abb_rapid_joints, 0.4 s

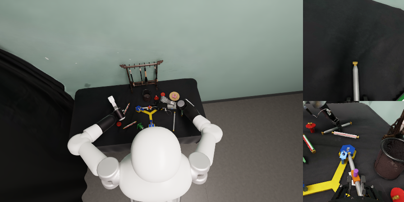R joints 60 33 -86 -54 57 -13 46, 529 -28 74, 21 90 -37, 98 -22 2, 20. L joints -66 47 93 -85 -129 4 60, 515 306 15, 44 24 -87, 49 -87 0, 27. Camera 0 -2 1267, 44 0 -90, -5 -100 -2
T_ROB_R: MoveAbsJ [60.1,32.6,-86.2,-53.6,56.5,-12.5,46.1], vmax, fine, tool0;
T_ROB_R: g_MoveTo 19.8;
T_ROB_L: MoveAbsJ [-65.7,46.8,92.8,-84.7,-129.3,3.8,59.6], vmax, fine, tool0;
T_ROB_L: g_MoveTo 27.2;

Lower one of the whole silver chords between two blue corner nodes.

T_ROB_R: MoveAbsJ [60.8,44.1,-86.3,-70.0,56.5,-4.3,37.6], vmax, fine, tool0;
T_ROB_R: g_MoveTo 19.7;
T_ROB_L: g_MoveTo 0.0;
